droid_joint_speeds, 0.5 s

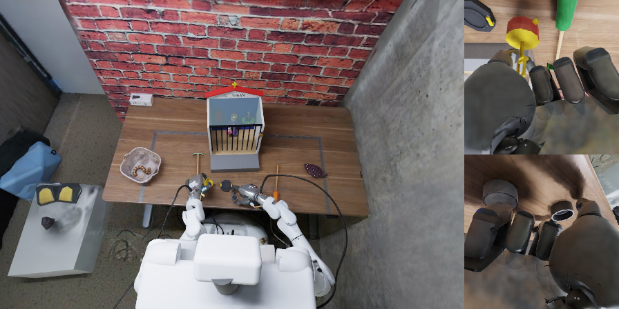R joints -71 -35 -19 -111 -43 10 19, 380 -18 13, -12 57 -81, -98 -20 0, 43, tips -23 -130 250, -20 -182 250, -3 -137 150, 18 -140 143, 34 -152 127. L joints 78 22 31 -137 70 60 -9, 438 132 96, 34 -37 -87, 73 68 0, 9, tips -40 157 233, -41 173 233, -19 146 142, 0 151 132, 19 159 122. Camera -95 -1 1457, 46 1 -89, 6 -100 2

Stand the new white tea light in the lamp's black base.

[0.16, -0.28, -0.12, -0.51, -0.61, -0.12, 0.46, 0.51, 0.000, 0.000, 0.000, 0.000, 0.000, 0.000, 0.000, 0.000, 0.000, 0.000, 0.000, 0.000, 0.000, 0.000, 0.000, 0.00, 0.00, 0.00, 0.00, 0.00, 0.00, 0.00, 1.00, 0.000, 0.000, 0.000, 0.000, 0.000, 0.000, 0.000, 0.000, 0.000, 0.000, 0.000, 0.000, 0.000, 0.000, 0.000]
